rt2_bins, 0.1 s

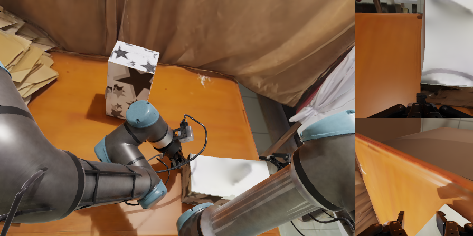R 398 -543 62, 58 57 -58, -70 -1 -71, 53. L 406 -242 57, -1 -57 -82, -100 0 0, 0. Camera 0 2 855, 57 -24 -78, -7 -97 24

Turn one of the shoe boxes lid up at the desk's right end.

0 127 125 128 129 128 128 101 128 131 128 128 127 127 139
